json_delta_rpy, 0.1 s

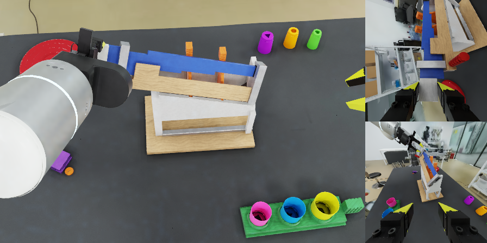R 595 -274 226, 19 77 -61, 97 -24 0, 46. L 675 190 274, 82 -15 -55, -50 26 -82, 36. Camera 182 68 842, 52 -3 -85, -7 -100 0

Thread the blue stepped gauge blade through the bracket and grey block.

{"left": {"position": {"x": -0.1, "y": -1.6, "z": -0.2}, "grip": 0.36}}
